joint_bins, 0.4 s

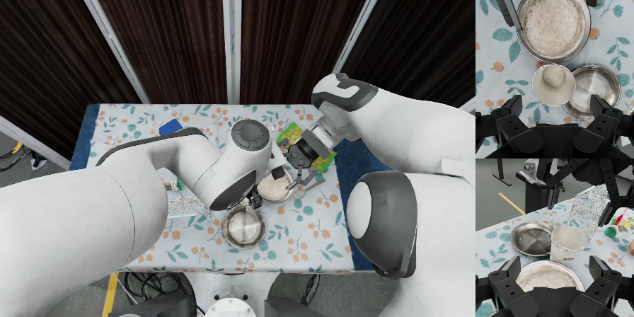R joints -8 34 -1 -108 38 89 147, 453 -159 121, -54 69 -47, 71 68 19, 85. L joints -8 10 -29 -134 8 143 -24, 409 -64 138, 0 -1 -100, -90 -43 0, 85. Camera 186 -40 880, 39 0 -92, 2 -100 1

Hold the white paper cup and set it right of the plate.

129 130 126 110 152 144 147 255 128 127 128 128 127 128 129 255
